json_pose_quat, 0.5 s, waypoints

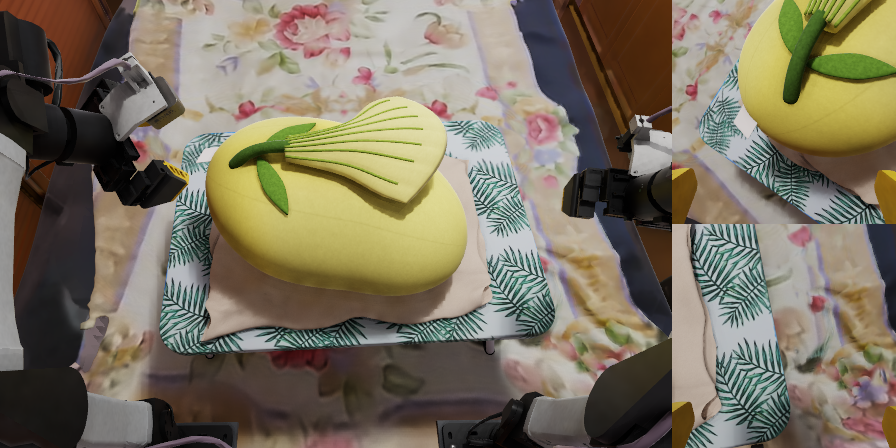R 300 -397 501, 40 -6 -91, -16 -99 -1, 94. L 335 225 598, 47 -47 -75, -82 -54 -18, 93. Camera -44 4 1065, 49 -1 -87, -1 -100 0
{"right": {"position": [0.300, -0.397, 0.501], "rotation": [0.014, 0.975, -0.081, 0.207], "gripper": 0.094}, "left": {"position": [0.335, 0.225, 0.598], "rotation": [0.090, 0.807, -0.473, 0.342], "gripper": 0.093}}

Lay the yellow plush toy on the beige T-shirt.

{"right": {"position": [0.300, -0.398, 0.501], "rotation": [0.018, 0.974, -0.082, 0.209]}, "left": {"position": [0.337, 0.238, 0.588], "rotation": [0.080, 0.832, -0.443, 0.323], "gripper": 0.094}}
